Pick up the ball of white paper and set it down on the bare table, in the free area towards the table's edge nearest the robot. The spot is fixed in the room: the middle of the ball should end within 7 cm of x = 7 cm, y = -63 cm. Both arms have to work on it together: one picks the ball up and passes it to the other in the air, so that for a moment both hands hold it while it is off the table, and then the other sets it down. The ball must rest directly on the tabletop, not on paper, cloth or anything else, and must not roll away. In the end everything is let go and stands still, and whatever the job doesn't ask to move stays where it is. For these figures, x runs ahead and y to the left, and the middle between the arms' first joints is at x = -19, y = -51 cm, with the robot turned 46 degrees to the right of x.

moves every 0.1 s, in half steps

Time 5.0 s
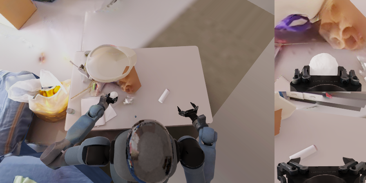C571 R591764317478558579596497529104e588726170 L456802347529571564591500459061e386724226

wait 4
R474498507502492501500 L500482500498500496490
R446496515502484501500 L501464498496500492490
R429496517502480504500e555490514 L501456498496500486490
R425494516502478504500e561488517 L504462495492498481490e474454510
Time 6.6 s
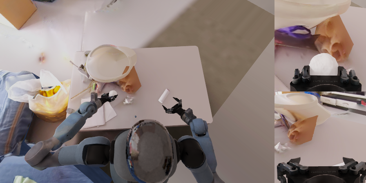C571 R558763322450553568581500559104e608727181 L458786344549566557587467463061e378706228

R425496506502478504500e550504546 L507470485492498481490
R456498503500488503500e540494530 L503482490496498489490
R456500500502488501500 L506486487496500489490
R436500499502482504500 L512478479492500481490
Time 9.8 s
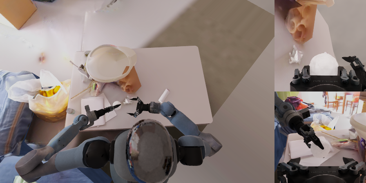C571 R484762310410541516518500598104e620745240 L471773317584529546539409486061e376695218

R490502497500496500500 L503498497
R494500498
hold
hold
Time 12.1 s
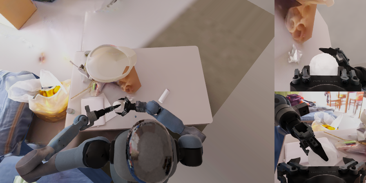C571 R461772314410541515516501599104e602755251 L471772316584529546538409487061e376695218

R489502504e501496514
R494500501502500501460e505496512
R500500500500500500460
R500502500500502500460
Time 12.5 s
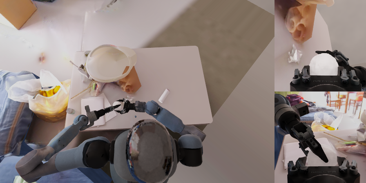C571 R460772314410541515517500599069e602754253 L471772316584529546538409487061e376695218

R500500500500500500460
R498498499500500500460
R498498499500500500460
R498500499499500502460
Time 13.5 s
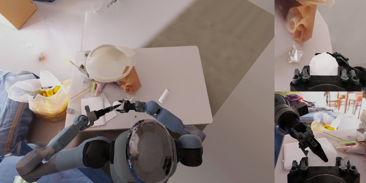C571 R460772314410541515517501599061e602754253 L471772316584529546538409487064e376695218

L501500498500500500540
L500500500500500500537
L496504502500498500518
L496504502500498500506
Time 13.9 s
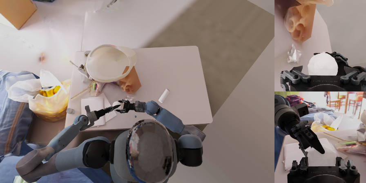C571 R459772314410540515517501599061e602755252 L472772316584528546538408487103e376695218

L497504500
hold
hold
R519504492500500497490 L473492486
R535506485501500496490 L448484472
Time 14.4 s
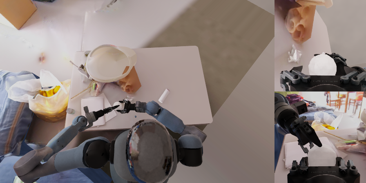C571 R462773313410542515517501599061e604754252 L468771314584527547537408486103e376692216

R531504487 L455490476
R537510484500500497490 L455492473
R550522477499500494490 L446482471
R558528473498500493490 L438484472
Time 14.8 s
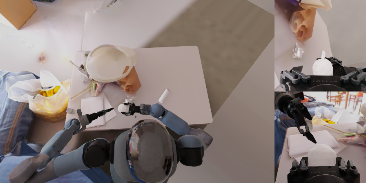C571 R471778309412545515517500599061e612750247 L458768308584528546537408487103e378687208

R547538477498500493490 L450486479
R538550482498500493490 L460490485
R533552485501500493490 L469490487e499476494
R522536489 L481494492e494472508
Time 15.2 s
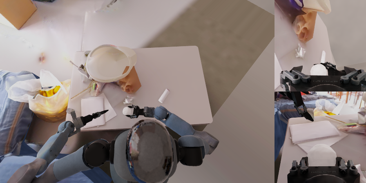C571 R479786305414549514516500599061e618746243 L451766305584528547538408487103e380685203

R511532493498500496490 L495500496
R505534497
R505536497498500496490
R503530497 Le493486515
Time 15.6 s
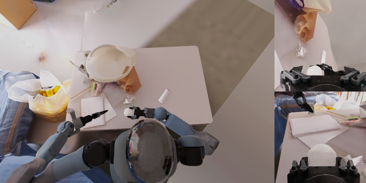C571 R480793305415551514516500599061e618746242 L450766305584528547538408487103e379683204

R501522498 Le493484518
R501518498
R501514498500502497490
R500512500
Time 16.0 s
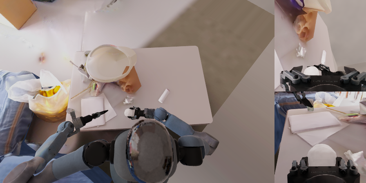C571 R481796305416552514517500599061e618746242 L450766305584528546538408487103e378681206

R498510496
R500512497 Le493488515
R500512497 Le493486515
R500506500
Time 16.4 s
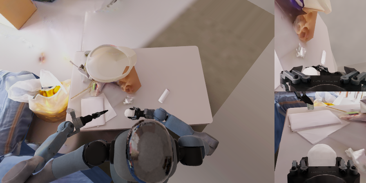C571 R481798304416553514517500599061e618746241 L450766305584528546538408487103e378680207

hold
hold
hold
R497506500
R500510500
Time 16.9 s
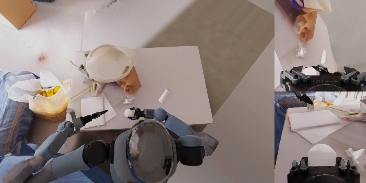C571 R481799304416552514517500599061e617747241 L450766305584528546538408487103e378680207

R501512498
R500514500
R500514500
R500514500
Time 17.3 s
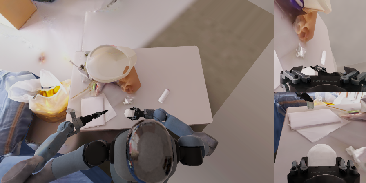C571 R481801304416552514517500599061e617747241 L450766305584528546538408487103e378680207

R501516498
R500500500500500500490
R500500500
hold
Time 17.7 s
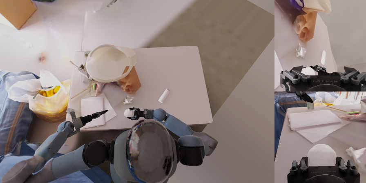C571 R480800304415551515517500599061e617747241 L450766305584528546538408487103e378680207

hold
hold
R500502500500500500540
R500502500500500500540
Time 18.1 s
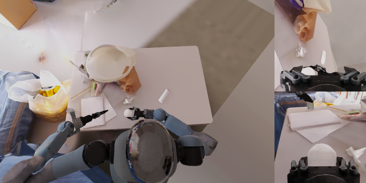C571 R480801304415551515517500599074e617747241 L450766305584528546538408487103e378680207

R500502500500500500538
R500500500500500500520
R500500500500500500506
hold
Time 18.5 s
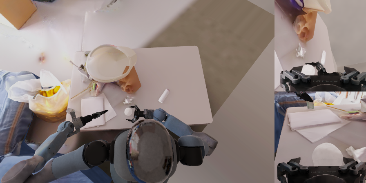C571 R480801304416552515517500599103e617747241 L450766305584528546538408487103e378680207

hold
hold
hold
R515488497
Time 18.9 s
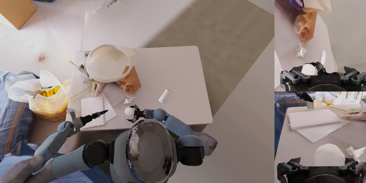C571 R481801304416552514517500599103e618746241 L450766305584528546538408487103e378680207

R534478494
R552464493
R559454491
R559446491
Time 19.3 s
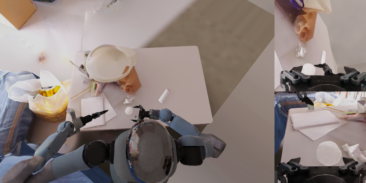C571 R492794303416552514517500599103e626739238 L450766305584528546538408487103e378680207

R556444489
R543450491
R536458494
R518474497
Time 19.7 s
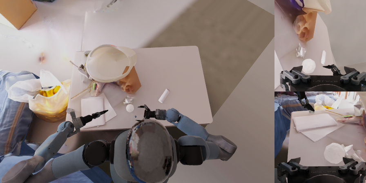C571 R500786301416552515517500599103e634730235 L450766305584528546538408487103e378680207

R506490499e500498490
R498496499e496506492
hold
hold
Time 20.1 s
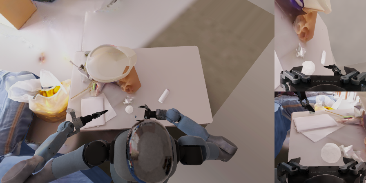C571 R500785301416552514517500599103e634730234 L450766305584528546538408487103e378680207

hold
hold
hold
hold
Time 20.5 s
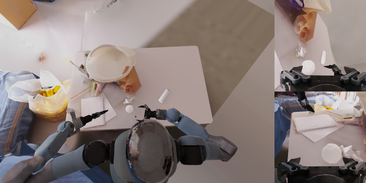C571 R500785301416552515517500599103e634730234 L450766305584528546538408487103e378680207

hold
hold
hold
hold
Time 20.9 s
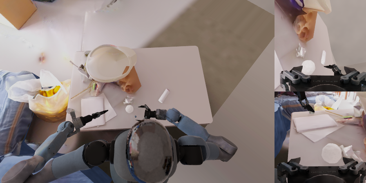C571 R501785301416552515517500599103e634730234 L450766305584528546538408487103e378680207

hold
hold
hold
hold
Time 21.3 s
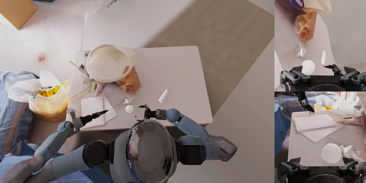C571 R501785301416552515517500599103e634730234 L450766305584528546538408487103e378680207

done
